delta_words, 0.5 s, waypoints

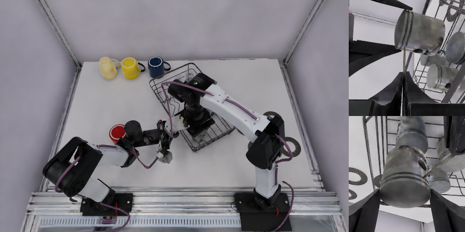R 77 765 419, 0 100 0, -58 0 81, 59. L -1 774 410, 99 1 17, 4 96 -28, 2. Camera 954, -3 86 51, 100 3 0

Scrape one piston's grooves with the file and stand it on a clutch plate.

R right 10 up 1 near 12 cw 29 close 41 L right 10 up 1 near 13 tipnear 1 cw 3 close 2
